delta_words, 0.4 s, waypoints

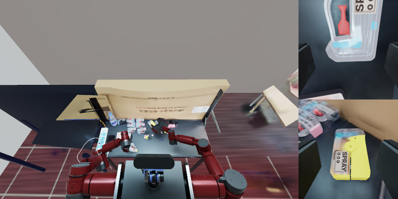R 34 1169 667, -51 59 63, 78 0 63, 53. L -212 1196 441, 0 100 0, -18 0 -98, 70. Camera 1241, -1 76 65, 100 2 0

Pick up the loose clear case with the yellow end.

R right 0 close 1 L down 25 near 1 tipaway 0 close 1
